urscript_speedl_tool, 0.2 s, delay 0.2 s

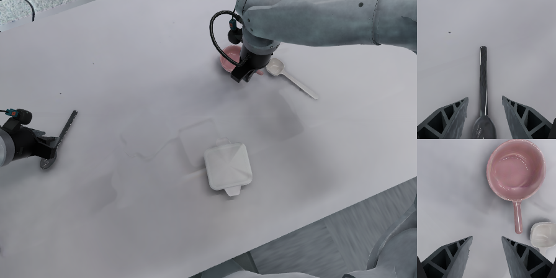R 101 741 383, 0 100 0, 64 0 77, 31. L -380 764 227, 16 90 41, 93 0 -36, 37. Camera 821, 0 96 28, 100 0 0

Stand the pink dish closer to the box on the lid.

speedl(in_tool([0.024, 0.050, -0.003, -0.03, 0.01, -0.19]), a=5) # right
rq_move(156) # right
speedl(in_tool([0.000, 0.000, 0.000, 0.00, 0.00, 0.00]), a=5) # left
rq_move(138) # left
